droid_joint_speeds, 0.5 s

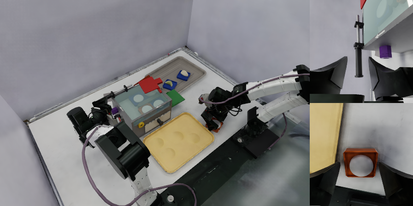R joints 37 62 24 -31 7 19, 154 -205 26, 37 12 -92, 28 -96 -1, 88. L joints 8 104 59 15 74 102, 456 222 191, 39 -91 -14, -31 1 -95, 50. Camera -154 415 903, 52 -39 -76, -61 -80 0

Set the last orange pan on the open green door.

[0.01, 0.00, 0.00, 0.00, 0.00, 0.01, 0.00, 0.00, 0.00, 0.00, 0.00, 0.00, 0.00, 0.43]
